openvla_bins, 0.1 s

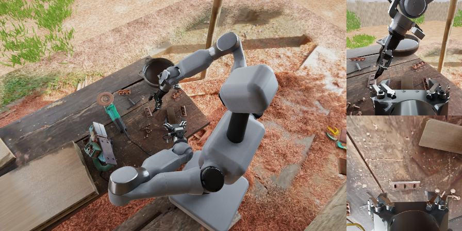R -150 -54 1401, -51 59 62, 36 80 -47, 87. L 1 14 1268, -15 -57 81, 99 -13 9, 87. Camera 1228, 1 -51 -86

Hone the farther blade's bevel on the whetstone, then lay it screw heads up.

127 129 129 128 128 128 255 128 128 128 128 128 128 255
